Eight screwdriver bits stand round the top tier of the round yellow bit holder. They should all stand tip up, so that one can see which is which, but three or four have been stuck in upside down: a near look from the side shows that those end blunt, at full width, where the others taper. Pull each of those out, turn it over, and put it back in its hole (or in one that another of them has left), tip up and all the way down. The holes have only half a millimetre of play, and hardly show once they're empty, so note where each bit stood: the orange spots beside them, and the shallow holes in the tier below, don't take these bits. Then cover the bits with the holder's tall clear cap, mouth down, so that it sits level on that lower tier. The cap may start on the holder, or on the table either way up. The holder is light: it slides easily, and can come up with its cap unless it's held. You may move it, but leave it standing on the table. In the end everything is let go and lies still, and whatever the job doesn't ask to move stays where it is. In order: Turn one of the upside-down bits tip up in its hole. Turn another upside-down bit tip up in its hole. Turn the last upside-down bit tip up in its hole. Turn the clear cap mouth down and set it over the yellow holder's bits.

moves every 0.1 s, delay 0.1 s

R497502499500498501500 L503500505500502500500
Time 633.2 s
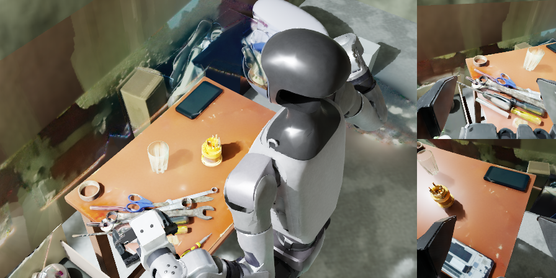C549 R541715491421558518524504597081e591713455 L460716387454526585587496549082e517726359

R495505497500496502500 L506501511500504500500
R493506496500495502500 L509501515500506500500
R493506496500494502500 L509501516500506501500e509495494
R492506497500494503500e505498494 L509501516500506501500e511494492
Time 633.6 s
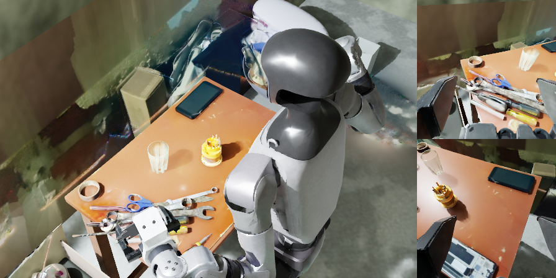C549 R539717490419557514520505598081e590715454 L461717390457526586589496546082e518727360

R492506496500494503500e506497493 L511500517501507501500
R491505494500493503500 L510498518501507502500
R492503496501494503500 L508499513501506501500
R494504496500495502460 L508501513500505501460e505496495
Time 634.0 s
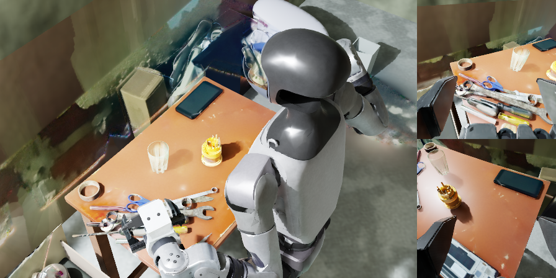C549 R537719489416554509514506599081e591714452 L464717395463525589592496539082e521725358

R493505496500495503460e504497497 L508503514500506500460e506495495
R492506495500494503460e505496497 L510503516500507501460
R492506494499493503463 L510502516501507501463
R491504495500493503475 L510503515501506501475
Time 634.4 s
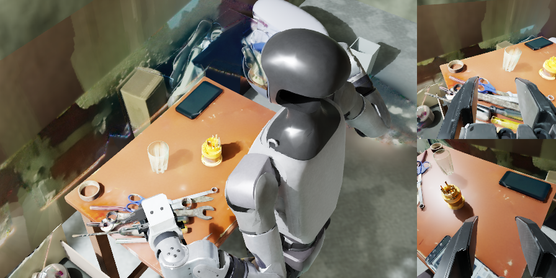C549 R535721488415552505510507599037e592714451 L467718399468525591594496534036e522725357

R492505496500494503490 L509504515500506501490
R493505496501494503500 L509505515500506501500
R494504496501495502500 L509504514500505501500e504497497
R493504496501495502500 L508504514500505501500e504497497
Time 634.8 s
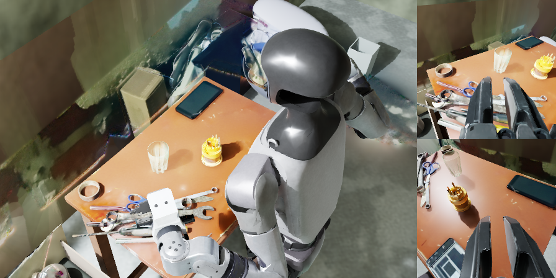C549 R532724486413549497501508600012e591715451 L470720405474524594596496527011e523725359

R493505496501494502500 L510503515500506501500
R493506496500494503500e501498501 L510502516501507501500
R493506497500494503500e502497502 L509504515500506502500
R492505496500494503500 L509504515500506501500
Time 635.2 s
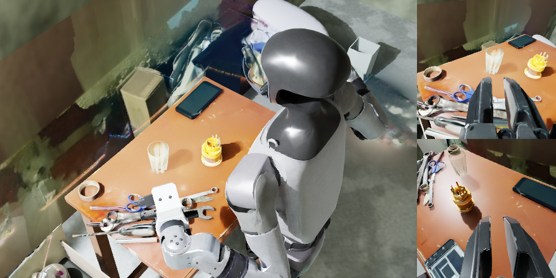C549 R530726485412547492495508600012e591716451 L473722410481525595598496521011e524725358

R492504495501494503500 L509504515500506501500
R492504495501494503500 L510504516501506501500
R493503496501495503500 L509504514501505502500
R493504496500495503500 L509504514501505502500e500499498
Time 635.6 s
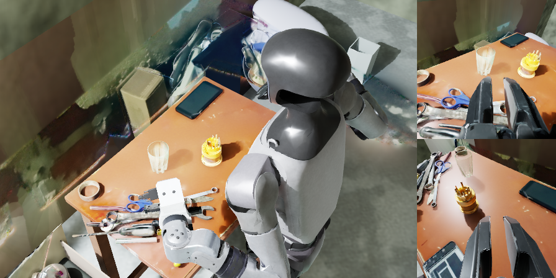C549 R528728484411543486489509599012e590716451 L476724414487524596599496515011e524725359

R493505496501494503500 L509504514500506501500e498499497
R493505496501494503500e499498505 L509504515501507500500
R493505496501494503500e500498505 L509505515501506500500
R493505496500494503500 L509506515500506501500
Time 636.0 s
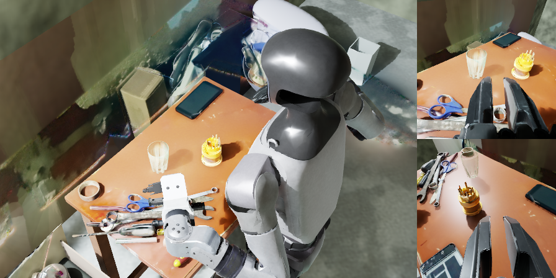C549 R526730483411541481482508598012e589717452 L478726419493524597600496508011e523726359

R492504495500494503500 L510505515500506501500
R492503495500494503500 L510505515501506501500
R493503496501494503500 L509504513501505501500
R493504496501494503500 L509504514501505501500
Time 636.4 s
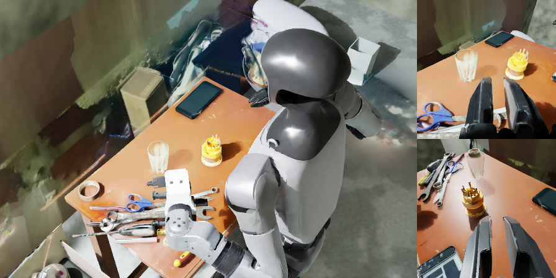C549 R523732481411538475476509597012e588717454 L481728424499524597600497502011e522727361

R493504496501494503500e498498506 L509504514501506501500
R493504496501494503500e499498506 L509505515501506501500
R493504496501494503500 L510505515501506501500
R491502495500494505500 L510505515501506501500
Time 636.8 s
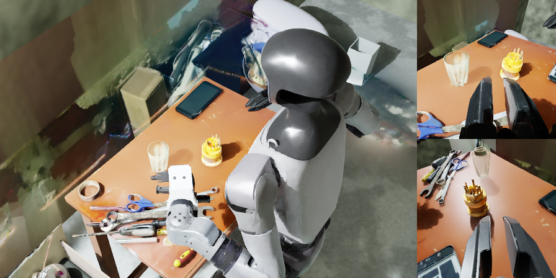C549 R521735480412537469470508595012e587717455 L484730428505524597600497496011e521727362

R492503495500494504500 L510505515501507500500
R492504496500494504500 L510505516501506500500
R494504497501495503500e497498507 L509504514501506500500
R493504496501495503500e498497508 L510504514502506501500
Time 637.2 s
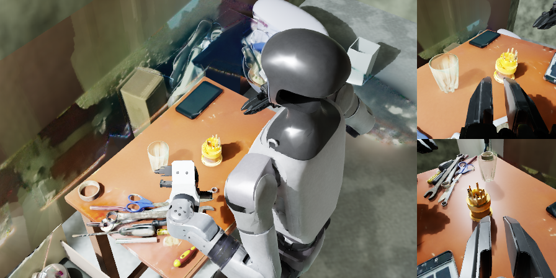C549 R519737479413532463463508593012e584718457 L487732433511524597599497489011e520729364

R493503495500494503500 L510505514502506501500
R491501495500494504500 L510506514502506501500
R492501497500494504500 L510505515501506501500
R492503496500494504500 L510505515501506501500
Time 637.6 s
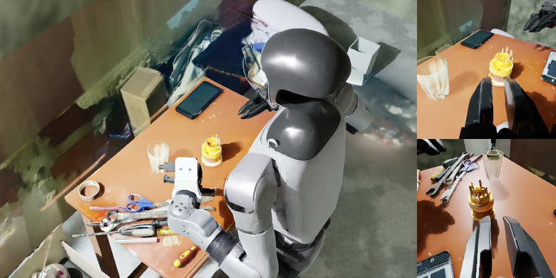C549 R517739477414531459459507591012e583718459 L489735437516523596599497484011e519730366

R492504496500494504500 L510505515501506501500
R493504496501494504500e494498508 L510505515502506501500
R494503496501495503500e496497509 L510504514502506501500
R494501497500496504500 L509504512502506500500
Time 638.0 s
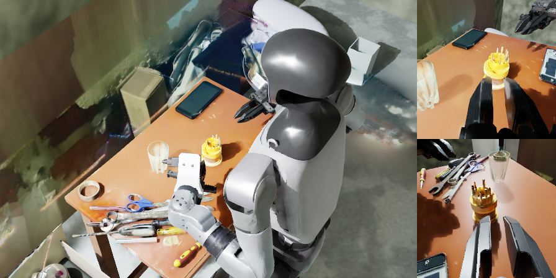C549 R515742476417528452452506587012e579719461 L492738442523523595597498477011e517731369

R492500497500496504500 L508504511502506500500
R493499498500496504500 L507504510502505500500
R494500498500496504500 L507504509502504501500
R495500498501496503500e496497508 L507503508502504501500
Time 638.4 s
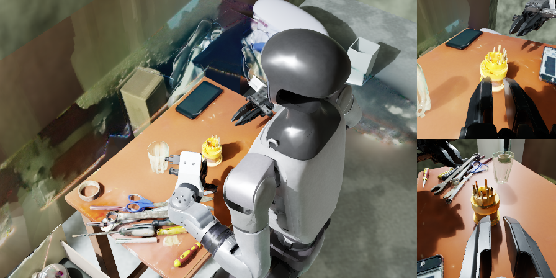C549 R513743475418525448448505585012e577719463 L493740445527523594596498473011e515731371

R495500498501497503500e497495509 L506502508502504501500
R495498498500497503500 L506501507502504501500
R494497499500498504500 L506501507502504501500
R495497500501498503500 L505500507502504501500
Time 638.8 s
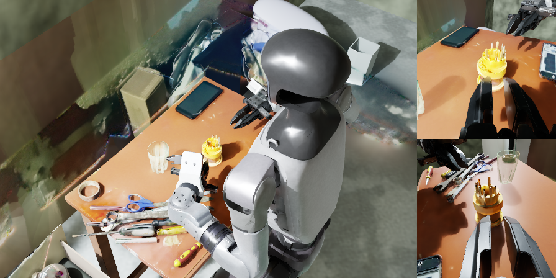C549 R512745474420525445445505583012e576719465 L494743446530523593595498470011e514732372

R495497500501498503500 L505499506502503501500
R495497499500498503500 L505499506502503500500
R495497500500498503500e497496507 L505499505502503500500
R496498500501498502500e498495508 L504499505502503501500
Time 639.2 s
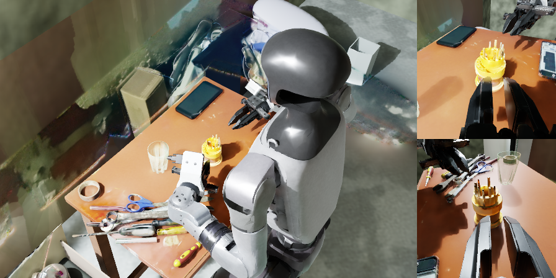C549 R511745474421524444443504582012e574719465 L495744447532523592595498467011e514732373

R496496501501498503500 L505498505502503501500
R495496499500499503500 L505498506502503501500
R496496501500499503500 L505498506502503501500
R496496500500498503500 L504498506502503501500
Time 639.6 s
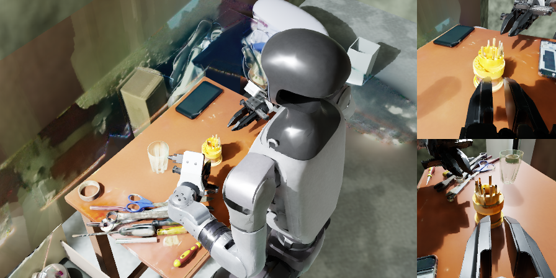C549 R511746473422524443442504581012e574718467 L496745448533523591594499466011e513732373

R495496500500498503500 L504498506502503501500
R495496500500499503500 L504498506502503500500
R495497500501499503500e496496506 L505498505502503500500
R495497500501498503500e497495507 L505498505502502501500
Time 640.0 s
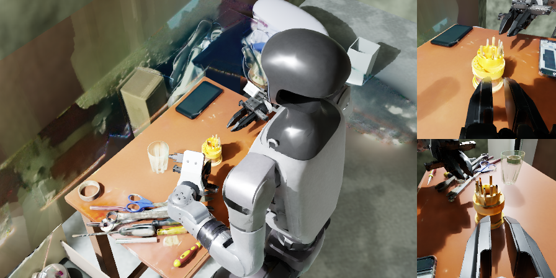C549 R510747473422523441440504580012e572718467 L496746449535523591593498464011e512732374

R496496501500499503500 L504497504
R497495501 L503496504
R498494503 L503496503
R497494503 L503495503
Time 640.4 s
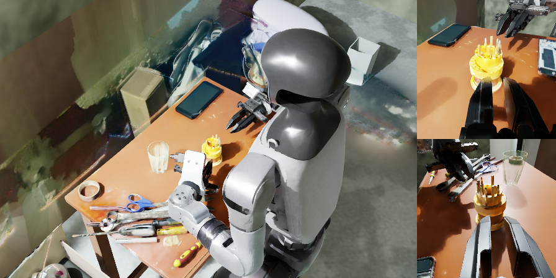C549 R510747472423522440439504579012e572718469 L497747449536523590593499463011e512732375

R497495502 L503495503
R498496502 L502496503
R498497501 L501497502
R499497501 L500498501
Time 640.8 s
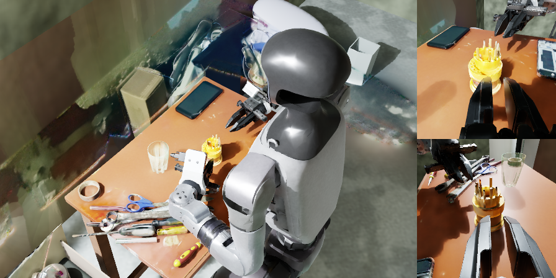C549 R509746473423521440439503579012e571718469 L497746450537523590593499462011e512732375

hold
hold
hold
hold
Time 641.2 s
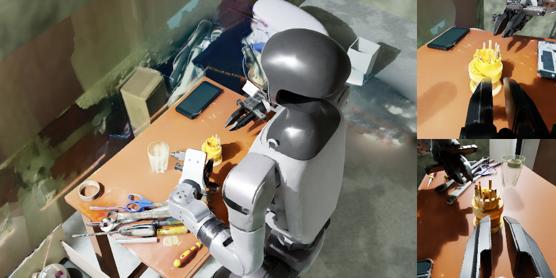C549 R509745473423521440439502579012e572717469 L497746450537522590593500462011e512732375

R499496499505500494500
R498492497510500488500
R497492490513498484500
R495494486513497483500
R495495486513498483500
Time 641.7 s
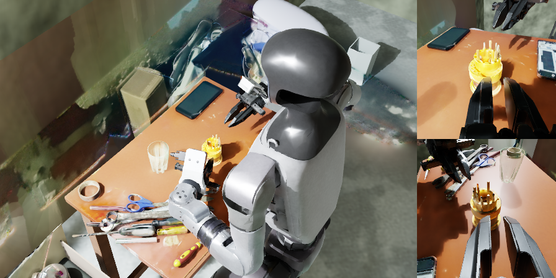C549 R508742473426537444439501580012e577711472 L497746450537522590593500462011e512732375

R496495487513499482500
R495495488513499482500
R495495489513499483500
R496497489514500483500
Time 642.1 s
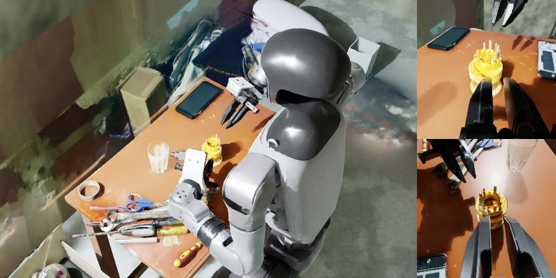C549 R506739469438560450437500578012e577703477 L497746450537522590593500462011e512732375

R497498490513501482500
R498498489513500482500
R499500490513501481500
R502503494508501487500
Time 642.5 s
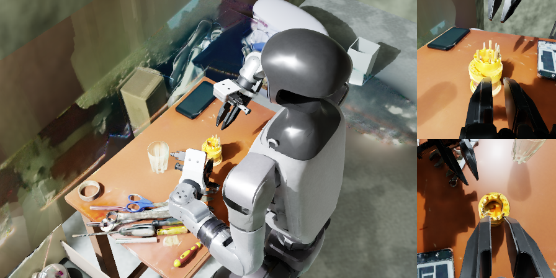C549 R504736465452578461436499577012e569698482 L497746450537522590593500462011e512732375

R502503494507501488500
R500502495508501488500
R497499494509501489500
R499503495508501488500
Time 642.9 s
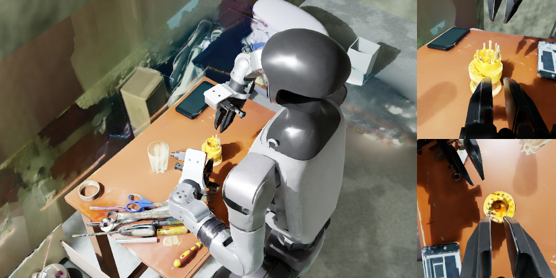C549 R503736462464588469435500576012e559697485 L497746450537522590593500462011e512732375

R500504496508502489500
R498503496508501490500
R498502498507502491500
R500504498506501491500
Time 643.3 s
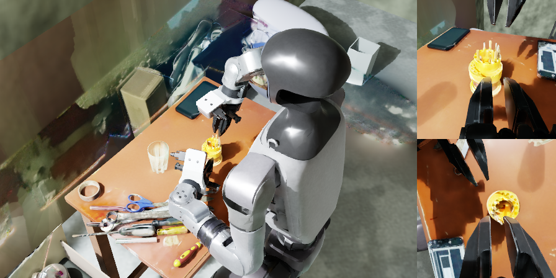C549 R502736460474594478435500576012e548695485 L497746450537522590593500462011e512732375

R501506496504501491500
R500507496504501492500
R499506497504501493500
R499505497504500494500
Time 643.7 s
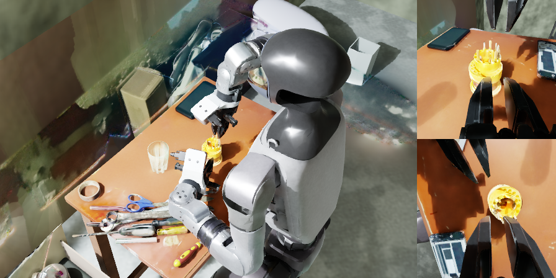C549 R503738459484598485435501576012e541690485 L497746450537522590593500462011e512732375

R498503498503500496500
R497503500
R497503500
R495502500e499490501
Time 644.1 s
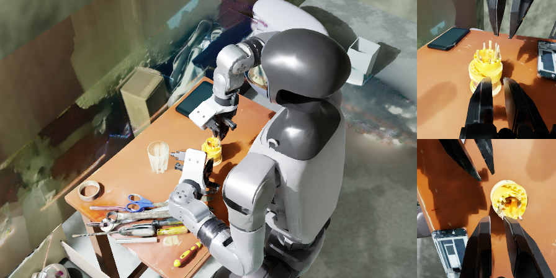C549 R503739459490599488435502576012e538688484 L497746450537522590593500462011e512732375

R494502500e499488501
R496503500
R496504499
R495503501
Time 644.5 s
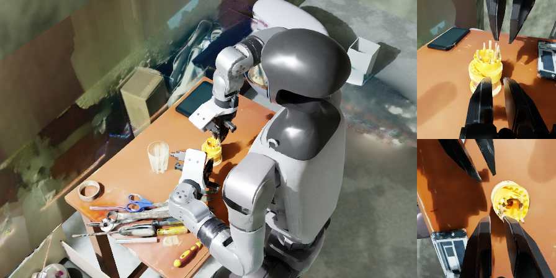C549 R503741458490599488434503575012e538685484 L497746450537522590593500462011e512732375

R495503502
R495502502e499489500
R494501502e498488500
R495500501
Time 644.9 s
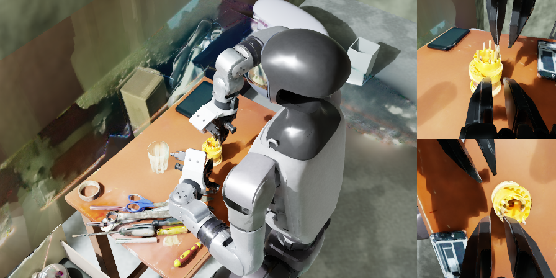C549 R503741459489599488434502575012e538685484 L497746450537522590593500462011e512732375

R497501499
R495499501
R495498501
R495498501
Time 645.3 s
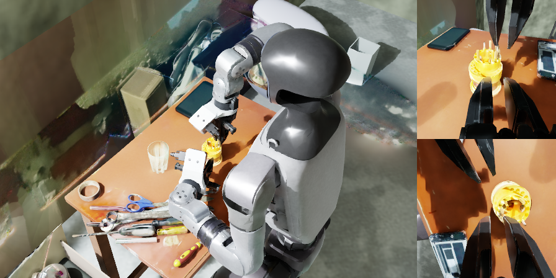C549 R503742458490599488435503576012e538683484 L497746450537522590593500462011e512732375

R496499501
R497499501
hold
hold
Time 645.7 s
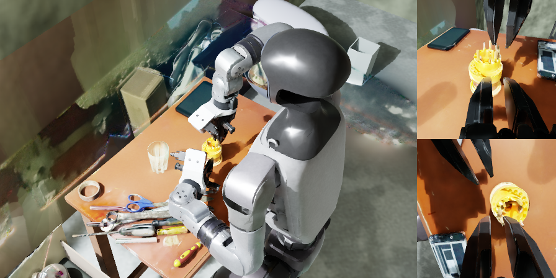C549 R503742458489599488435502576012e537683484 L497746450537522590593500462011e512732375

hold
hold
hold
R498500500
R495499501501498501500
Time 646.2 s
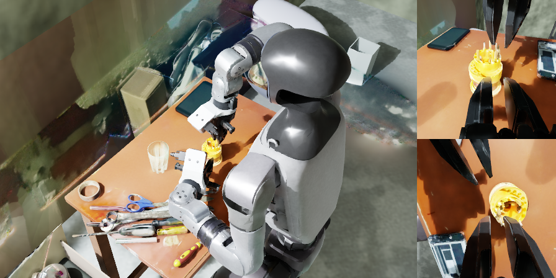C549 R502742459489599488435502576012e537683484 L497746450537522590593500462011e512732375

R496502501
R498505502
R501509501e500498500
R502512501e500500500
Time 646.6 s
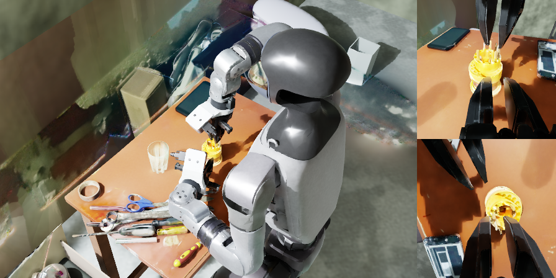C549 R500742459487599489433500575012e537683484 L497746450537522590593500462011e512732375

R503509500
R503506501
R503504500
R503503500
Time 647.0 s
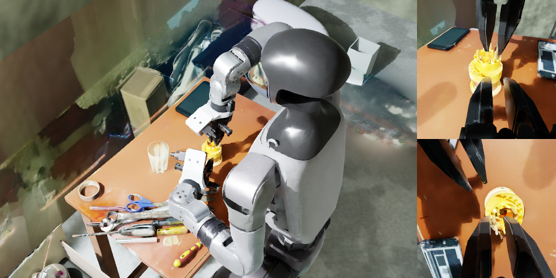C549 R500744459487599488433500575012e536682484 L497746450537522590593500462011e512732375

R503503500
R503503500
R503502500
hold
hold
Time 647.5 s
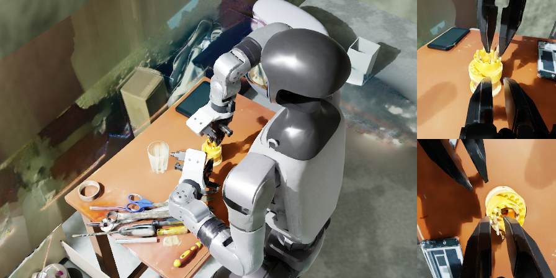C549 R501744459488599489434500575012e536683484 L497746450537522590593500462011e512732375

R501500500499500500488
R501500500500500500488
hold
hold
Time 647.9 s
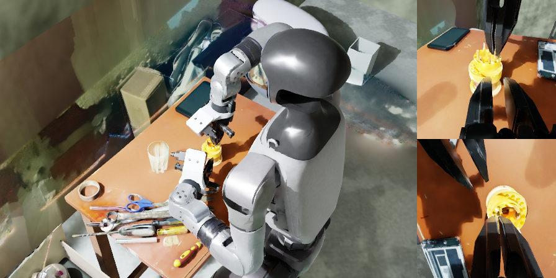C549 R501745459488599488434501575002e537683484 L497746450537522590593500462011e512732375

hold
hold
R500494500
R500488500
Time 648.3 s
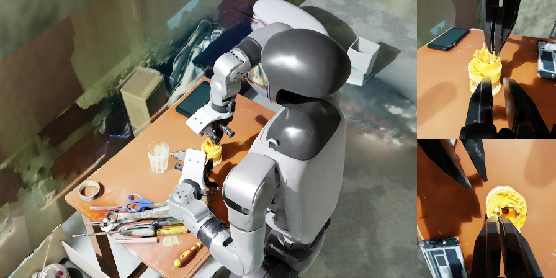C549 R501745459488599489434500575002e537682484 L497746450537522590593500462011e512732375

R499487499
R499485499
R500484499
R500481498
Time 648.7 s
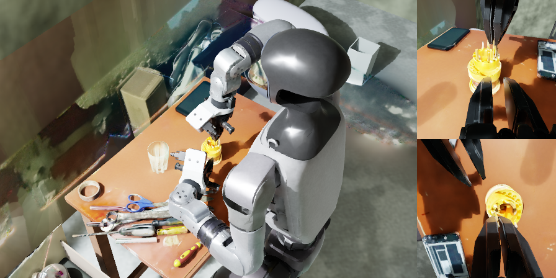C549 R501741460488599490434499575002e537680484 L497746450537522590593500462011e512732375

R500486498e501484499
R500492498e501488499
R501498498
R502500498
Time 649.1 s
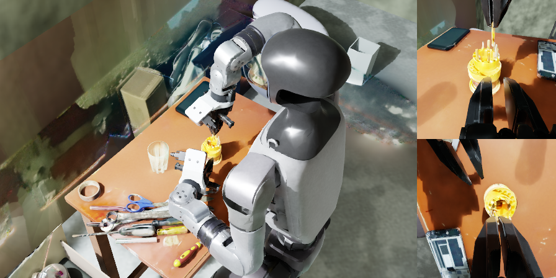C549 R501736460487599490434499575002e537676484 L497746450537522590593500462011e512732375

R500499499
hold
hold
hold
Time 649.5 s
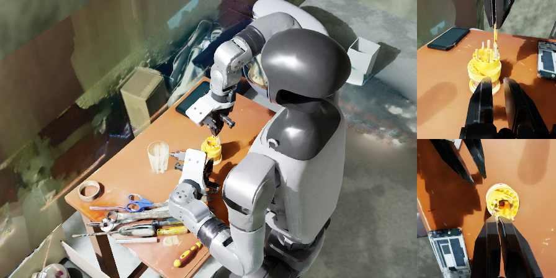C549 R501736459487599489434500575002e538676484 L497746450537522590593500462011e512732375

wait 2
R500498499494500506499 L500496499504503502500
R499496498488499511499 L499493497508505504500
R498495498484497516499 L499491496510506506500
R495494494484495518499 L497491495511505507500
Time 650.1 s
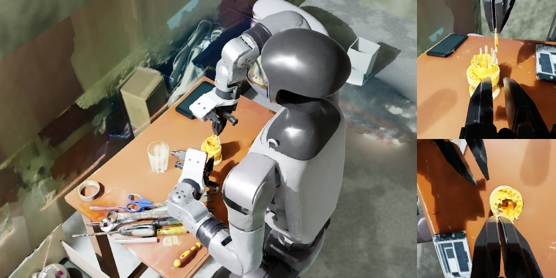C549 R502736459481596480435504576002e544676486 L498744450540518590591505459011e511732375

R495493493484495519499 L498490494511506507500
R495493492484495519499 L498490494511506507500
R496493492484495519499 L497491493511506507500
R497493493484495518499 L497491493511505507500
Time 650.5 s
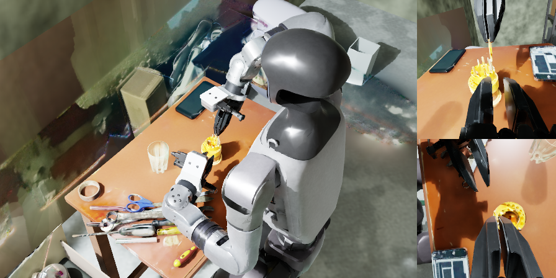C549 R502735458464584460433506574002e557679487 L498741448546510588586518453011e509732376

R498493495484496518499 L497491493511505506500
R498494495485496518499 L497491493511506506500
R499494495485497519499 L497491493511506507500
R499494495485497518499e514520496 L497492493511505507500e484496498
